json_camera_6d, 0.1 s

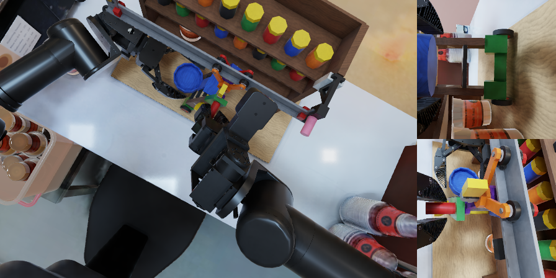R 8 -56 606, -3 -47 88, 82 49 29, 23. L -39 -151 720, 79 48 39, 47 -87 11, 89. Camera 840, 9 -9 -99
{"right": {"position": [0.008, -0.056, 0.606], "rotation": [0.572, -0.732, -0.369, 0.819, 0.492, 0.294], "gripper": 0.023}, "left": {"position": [-0.039, -0.151, 0.720], "rotation": [-0.393, -0.098, 0.914, 0.474, -0.874, 0.110], "gripper": 0.089}}

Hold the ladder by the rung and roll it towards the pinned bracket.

{"right": {"position": [0.008, -0.057, 0.606], "rotation": [0.573, -0.732, -0.369, 0.819, 0.493, 0.294], "gripper": 0.022}, "left": {"position": [-0.042, -0.153, 0.711], "rotation": [-0.393, -0.097, 0.914, 0.475, -0.873, 0.112], "gripper": 0.088}}
